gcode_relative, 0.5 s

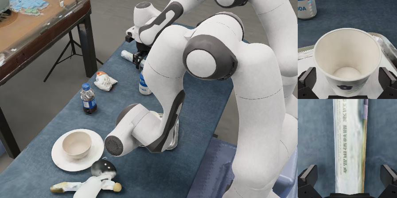R 644 -297 22, 0 0 -100, -22 -97 1, 85. L 429 89 48, 1 -82 -57, -100 -1 0, 85. Camera 68 855 1035, 31 -64 -70, -90 -43 0

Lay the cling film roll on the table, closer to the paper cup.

T2 G91 G1 X0.0 Y-0.1 Z-0.5
